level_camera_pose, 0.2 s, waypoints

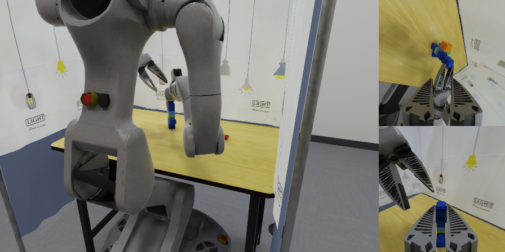R -88 347 1263, -23 34 91, 97 0 24, 31. L -139 290 1240, 66 69 -29, 70 -44 56, 58. Camera 529, 0 38 93, 100 0 0
R478587566477534591597500524031 L465573560566569471570456556058

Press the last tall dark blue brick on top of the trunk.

R478587566478534591597500524000 L465573560566569471570456556060
